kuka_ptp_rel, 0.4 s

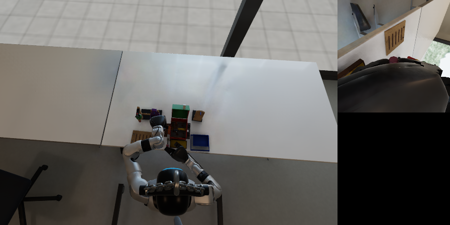R joints -7 -29 42 -4 -76 -6 -47, 239 24 118, 39 74 -54, 5 57 82, 14, tips -29 72 132, -27 91 124, -56 38 53. L joints -74 34 -62 -9 -4 82 -13, 353 49 168, -3 -42 -91, 100 -6 -1, 13, tips 28 72 126, 28 92 123, 58 42 50. Camera 26 15 1137, 40 1 -92, 3 -100 0

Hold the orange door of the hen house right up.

R: PTP_REL {A1 -2.21, A2 0.32, A3 -0.52, A4 2.57, A5 1.15, A6 -1.10, A7 -0.49}
R: GRIP(0.0)
L: GRIP(0.0)
